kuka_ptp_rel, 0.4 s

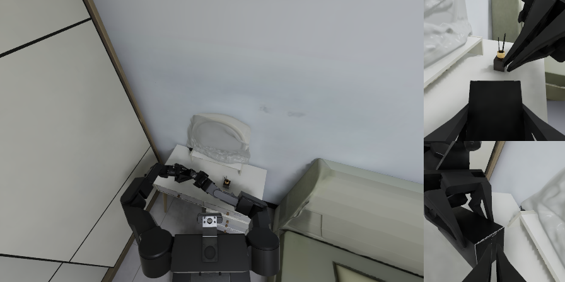R joints -40 12 65 -97 -15 -13 42, 472 110 183, 71 60 -36, 70 -61 37, 5. L joints 57 -36 -66 52 22 -71 34, 491 153 145, 0 -97 -23, -100 0 -1, 50. Camera -78 -11 1206, 63 0 -78, -1 -100 -1

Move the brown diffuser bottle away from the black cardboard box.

R: PTP_REL {A1 8.59, A2 1.61, A3 -0.21, A4 -3.23, A5 8.37, A6 -11.07, A7 -0.85}
R: GRIP(21.5)
L: PTP_REL {A1 2.76, A2 6.52, A3 -2.14, A4 -2.74, A5 2.88, A6 0.47, A7 -14.22}
L: GRIP(46.5)
